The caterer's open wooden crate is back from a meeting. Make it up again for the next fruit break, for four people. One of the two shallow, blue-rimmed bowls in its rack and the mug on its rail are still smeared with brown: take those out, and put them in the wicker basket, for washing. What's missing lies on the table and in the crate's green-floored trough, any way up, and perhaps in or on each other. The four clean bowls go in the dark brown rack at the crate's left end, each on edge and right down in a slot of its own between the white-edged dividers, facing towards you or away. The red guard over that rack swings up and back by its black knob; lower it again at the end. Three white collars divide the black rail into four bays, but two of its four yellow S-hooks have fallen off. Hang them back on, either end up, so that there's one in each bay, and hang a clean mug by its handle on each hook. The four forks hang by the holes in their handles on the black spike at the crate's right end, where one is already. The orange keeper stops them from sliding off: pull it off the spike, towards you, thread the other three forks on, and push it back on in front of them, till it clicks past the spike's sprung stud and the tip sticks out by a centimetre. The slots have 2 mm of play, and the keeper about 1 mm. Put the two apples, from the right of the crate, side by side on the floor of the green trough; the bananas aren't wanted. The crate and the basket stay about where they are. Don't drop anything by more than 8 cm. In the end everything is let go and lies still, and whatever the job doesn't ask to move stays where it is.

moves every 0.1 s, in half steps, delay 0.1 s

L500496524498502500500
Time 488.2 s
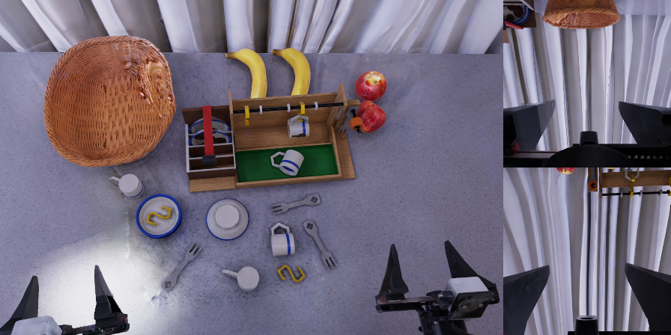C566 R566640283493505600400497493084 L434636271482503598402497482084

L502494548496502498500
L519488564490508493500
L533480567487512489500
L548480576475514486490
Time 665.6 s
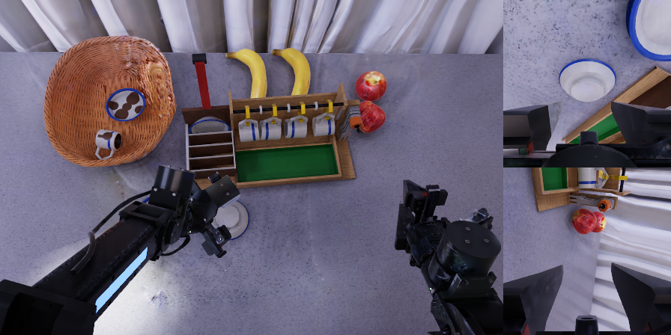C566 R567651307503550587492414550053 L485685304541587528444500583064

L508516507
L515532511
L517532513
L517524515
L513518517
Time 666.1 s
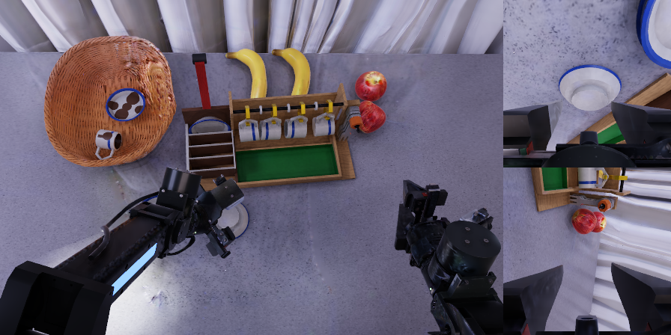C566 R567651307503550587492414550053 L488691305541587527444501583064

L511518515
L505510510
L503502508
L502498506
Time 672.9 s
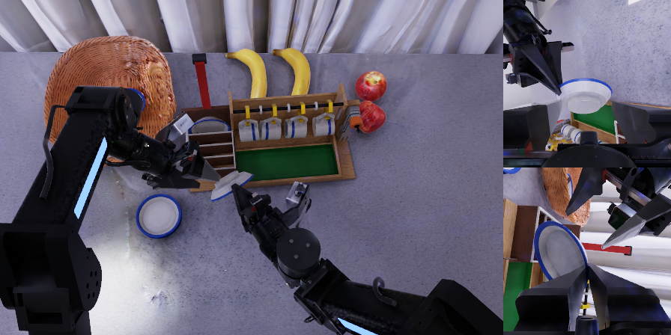C566 R489653316450525583488403522003 L478657310574565485435575508066

R467496594453540488498 L392486466531482535500
R469514596455542487498 L384490465531474538500
R471528594457544485498 L382492465531470540500
R475540590463542483498 L384490465529468542500
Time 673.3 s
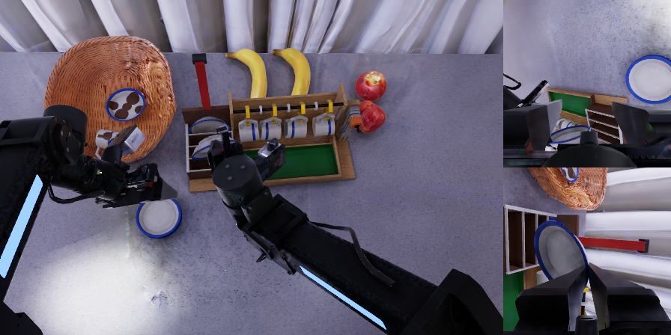C566 R480651336473548583492412548003 L458654302558581508419558510066

R477548585469540482498 L384488467529466542500
R491552566479528484498 L386488469527462540500
R504550550487518489498 L390488470525462538500
R510530529492510493498 L411490477520468532500
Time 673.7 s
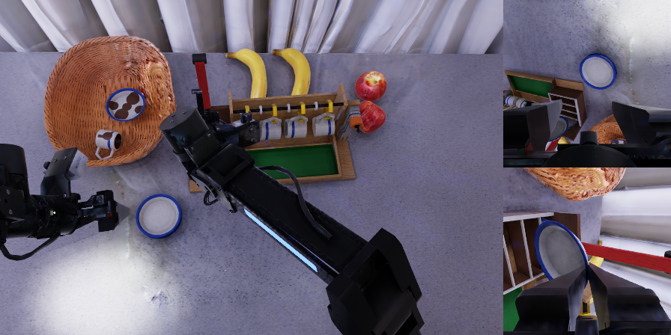C566 R475659350490561579495420560003 L438651294533589533407536498066

R513510515498506496498 L433490485514476525500
R510500503 L462494497509486515500
R506500502 L482496503506494506500
R506500502 L492500505
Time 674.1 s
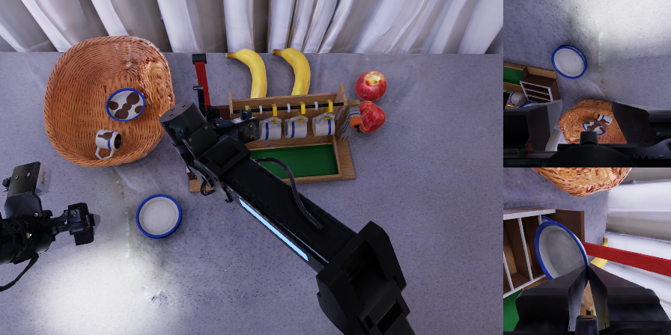C566 R476660351492562578496421561003 L430650292521589541404527490066

R506500502 L494500504
R506500502 L496498504
L496498504
L496498502
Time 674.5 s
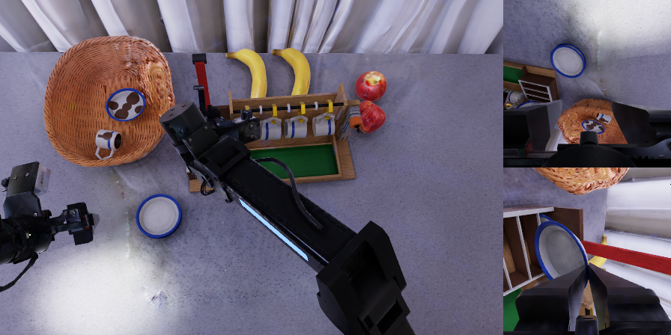C566 R476660351493561579496421561003 L430650293520589541404527490066

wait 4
R500512500500502502498
R498526500502502504498
R498534496
R499534492
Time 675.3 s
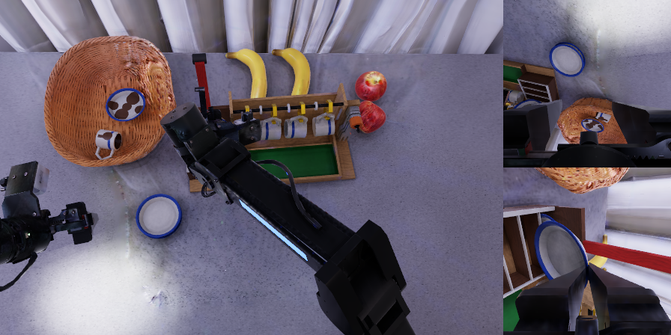C566 R477664351493561579496421561003 L429650293520589542404526490066

R499526492
R496522494
R496526496
R496530498
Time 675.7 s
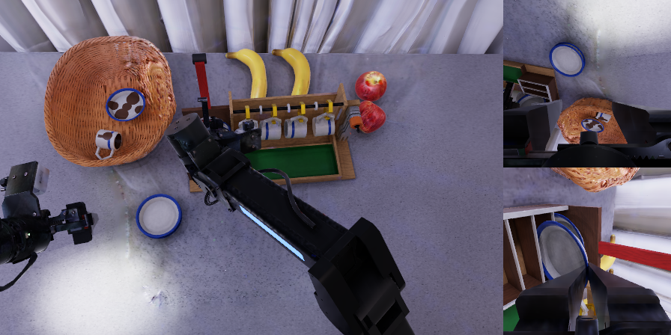C566 R477668350493561579497420560003 L429650293520589542404526490066

R496538500
R496540500
R496526500
R496512500
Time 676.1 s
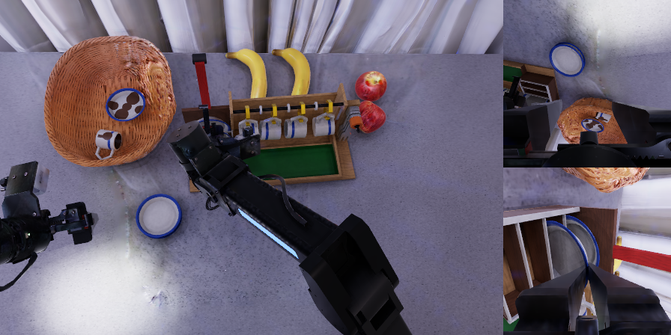C566 R477675350493561579496421561003 L429650293520589542404526490066

hold
hold
hold
hold
R498502498500500502514 L504518502497496490492
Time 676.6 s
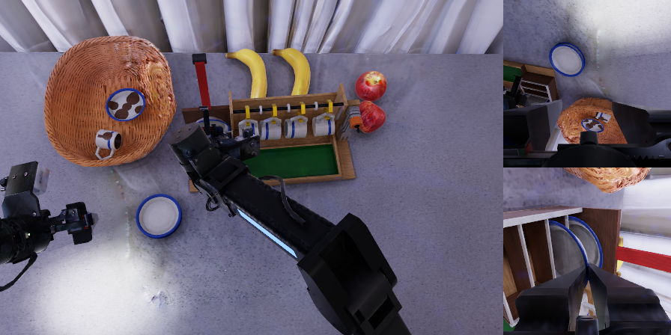C566 R477675350493560579497420560003 L429650293520589542404526490066

R498502498500500500508 L508536503496490480492
L516564503493484463479
L522578506492478451483
R503490482 L523588510488476443473
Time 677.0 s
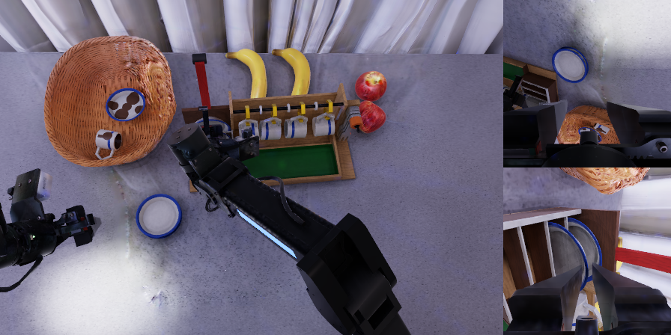C566 R476674350493560580497420560011 L431661293532586540412542480044

R505478466 L525590512489474439481
R512462453 L529586514490476443475
R516452447 L531582516490478449484
R548460454500500500500 L529560520495486465491
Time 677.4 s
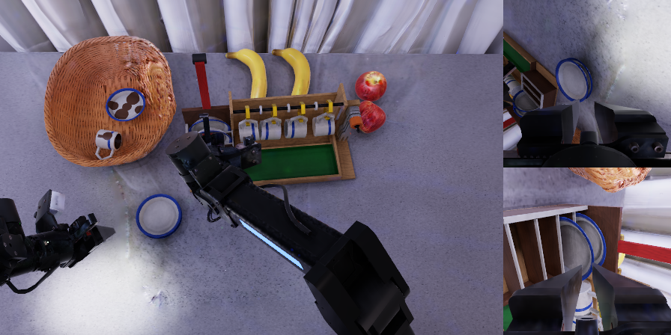C566 R478670342493561579496421561011 L435678294554574539435567463012

R575470462 L527542520498492480500
R605474462498500500500 L519518515501496490500
R621470459496500498500 L512506507500498494500
R626466455 L504500500
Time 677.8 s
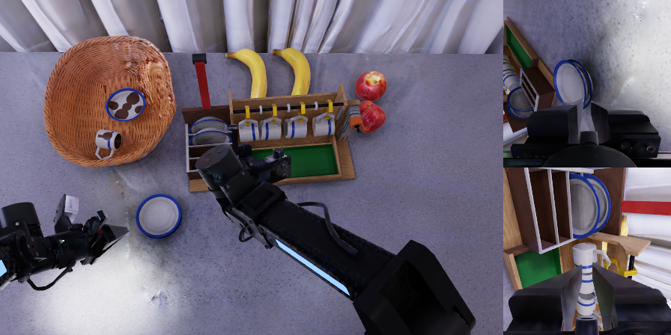C566 R498666333496563578496422563011 L438683297558570541442571460011

R624466453498500500500 L504500498
R622470451496502500500 L504502498
R622470451496504498500 L504502498
R624472449496506498500 L504502498
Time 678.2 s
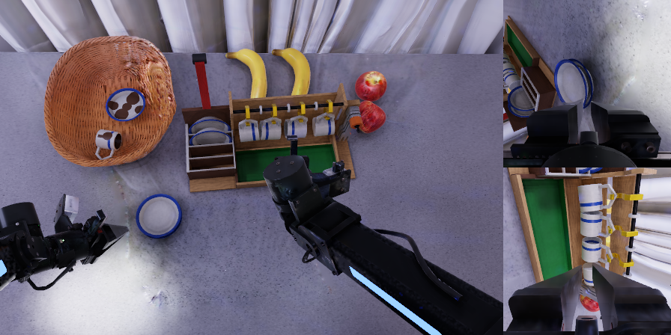C566 R522660324499564577498423564011 L438683297559570541443572460011

R626474447496506498500
R628474448496510498500
R626474447496512498500
R620478447494516498500
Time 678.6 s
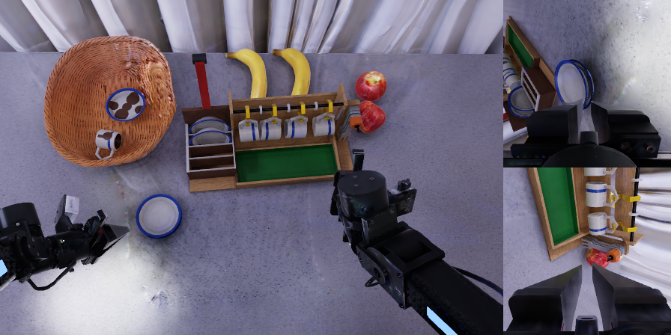C566 R548655315507565575504424565011 L439684297559570541443572460011

R614480449494516498500
R589484459496514500500
R565488467496510500500
R529494482
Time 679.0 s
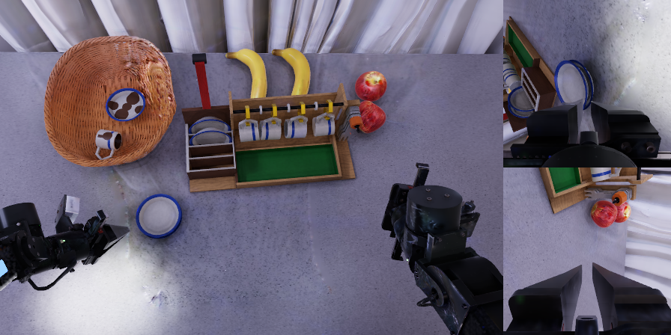C566 R566651308516567573511426566011 L439684297559570541443572460011

R509498491
R496498496
R498496498
R498496498
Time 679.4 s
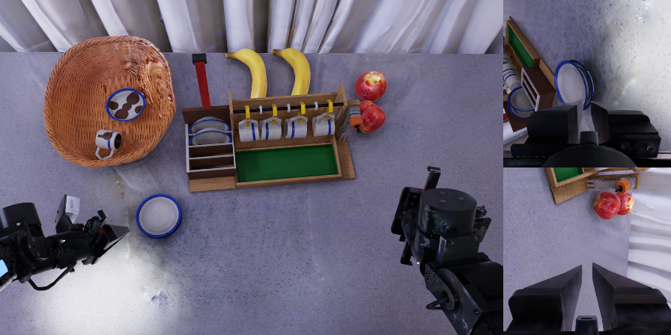C566 R568652307517568572511426567011 L439684297559570541443572460011

R498496498
hold
hold
hold
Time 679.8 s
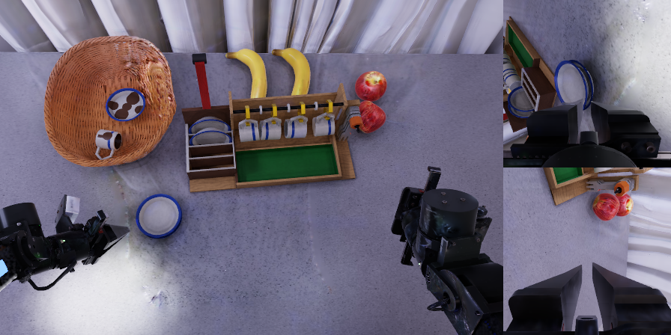C566 R567651306516567572511426567011 L439684297559570541443572460011

hold
L510512507
L521524516
L523526518
L515520517
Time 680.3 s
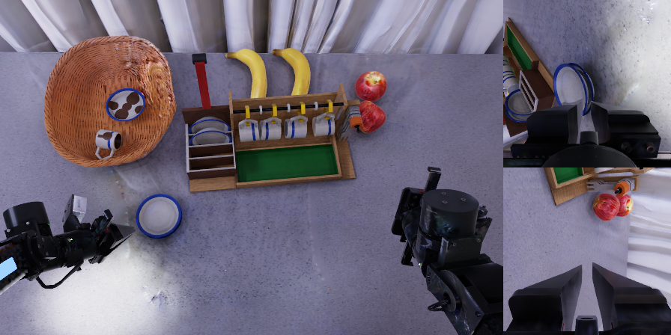C566 R567651306515567572511426567011 L442687298560569540444572460011

L509518515
L509518515
L505512510
L500504506
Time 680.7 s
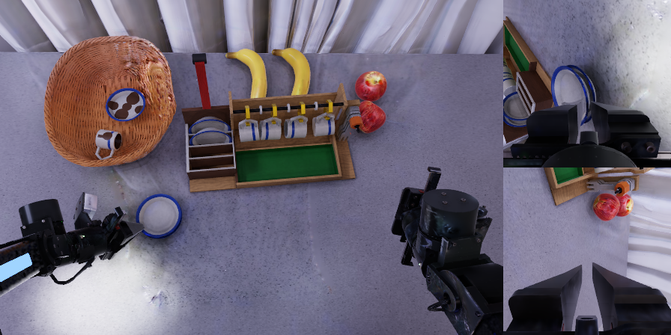C566 R567651306515567572511426567011 L445690300560569540444572460011

L496502504
L494502502
L494502502
L496502502
